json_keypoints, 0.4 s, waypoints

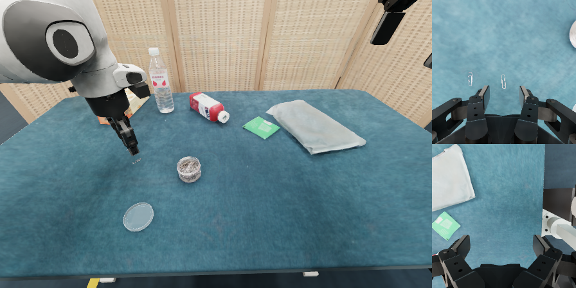R 338 -255 312, 3 0 -100, -100 4 -3, 85. L 449 212 66, 0 -1 -100, -77 -63 0, 42. Camera 104 -16 368, 75 0 -66, -2 -100 -1
{"right": {"points": [334.5, -255.2, 431.6, 390.8, -256.8, 313.4, 286.0, -252.7, 310.0]}, "left": {"points": [448.6, 212.6, 186.4, 425.0, 192.2, 66.4, 472.9, 231.5, 66.4]}}

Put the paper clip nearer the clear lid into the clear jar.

{"left": {"points": [451.9, 211.2, 164.5, 429.2, 189.8, 44.5, 475.1, 231.6, 44.5]}}
